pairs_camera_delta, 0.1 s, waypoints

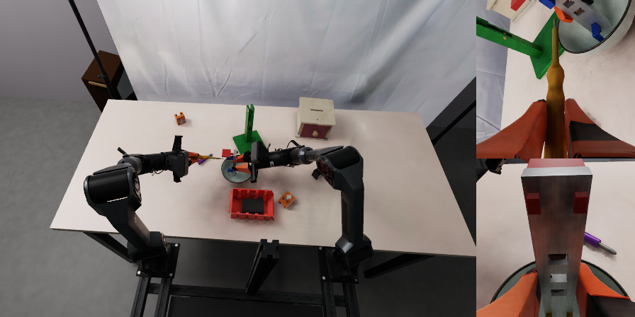R -7 22 997, -93 14 33, 7 -84 54, 28. L -158 -4 960, 70 -9 71, -8 97 21, 15. Camera 943, 2 -54 -84

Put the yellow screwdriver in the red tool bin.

R: position x=-4 y=-1 z=-4 rotation rx=+0.6 ry=-1.2 rz=+0.5 grip=-28 | L: position x=+1 y=+1 z=+0 rotation rx=-0.1 ry=-0.2 rz=-0.3 grip=-15
